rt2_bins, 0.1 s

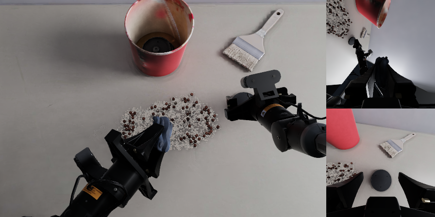R 372 -213 61, 68 16 -71, 23 -97 1, 94. L 196 5 272, 80 -58 -13, 37 31 87, 25. Camera -2 -8 850, 40 1 -92, 0 -100 -1

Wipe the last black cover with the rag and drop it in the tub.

0 129 128 117 128 128 128 15 128 128 128 128 128 128 255
